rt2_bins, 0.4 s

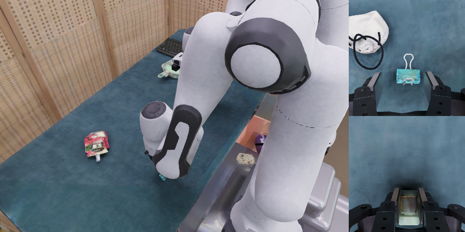R 486 -156 26, 0 0 -100, -2 -100 0, 17. L 344 273 40, -2 -4 -100, -97 25 0, 44. Camera 36 654 864, 38 -56 -74, -83 -56 0

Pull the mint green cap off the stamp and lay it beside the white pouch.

0 128 132 145 129 150 95 255 135 113 161 112 132 144 68
